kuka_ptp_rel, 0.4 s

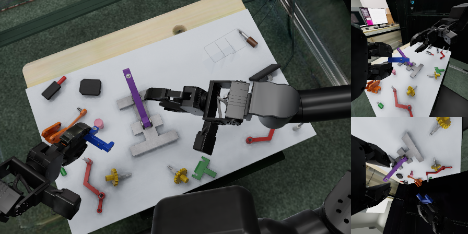R joints -74 -67 92 -137 24 16 26, 430 -32 157, 50 66 -57, 26 51 82, 56. L joints -69 93 -71 -133 -3 -14 -36, 392 167 214, 40 -64 -66, -42 51 -75, 20. Camera 131 40 1046, 25 -12 -96, -39 -92 1

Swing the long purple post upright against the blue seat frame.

R: PTP_REL {A1 -7.30, A2 9.40, A3 1.14, A4 5.39, A5 1.69, A6 -3.02, A7 17.52}
R: GRIP(56.5)
L: PTP_REL {A1 0.00, A2 0.03, A3 0.06, A4 -0.05, A5 0.03, A6 -0.01, A7 0.03}
L: GRIP(0.0)
